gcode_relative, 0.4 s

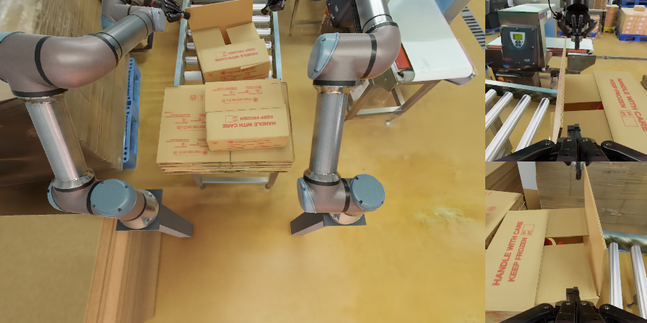R 787 -117 1089, -10 66 -75, 99 17 1, 0. L 752 210 1098, 15 -81 -56, -98 -18 -1, 0. Camera -182 -2 1822, 36 -1 -93, -2 -100 0

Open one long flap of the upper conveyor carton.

T1 G91 G1 X-16.4 Y-7.6 Z-16.4 A3.4 B0.6 C-0.2 S0.0
T2 G91 G1 X-1.0 Y0.0 Z-2.1 A0.1 B-0.4 C-0.4 S0.0
